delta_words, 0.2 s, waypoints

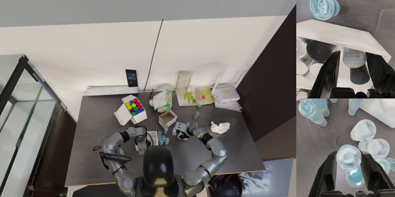R 207 1001 407, -37 92 15, 36 -1 93, 31. L -48 1016 351, 0 100 -1, -98 0 -19, 39. Camera 1092, 0 82 57, 100 0 0

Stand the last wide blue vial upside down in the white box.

R left 4 up 17 near 1 tipleft 1 close 12 L up 7 near 2 tipaway 0 open 7
